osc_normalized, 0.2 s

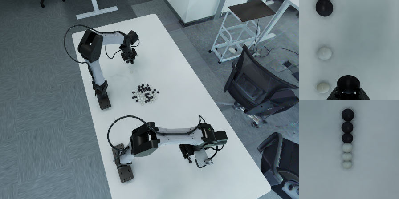R 359 -322 122, -1 0 -100, -100 0 1, 93. L 273 406 73, 15 10 -98, 99 5 16, 14. Camera 88 -423 994, 18 46 -87, 93 -37 0

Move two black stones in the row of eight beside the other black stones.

[0.000, 0.000, 0.000, 0.000, 0.000, 0.000, -1.00, -0.007, 0.112, -0.007, 0.009, 0.027, -0.028, 0.76]
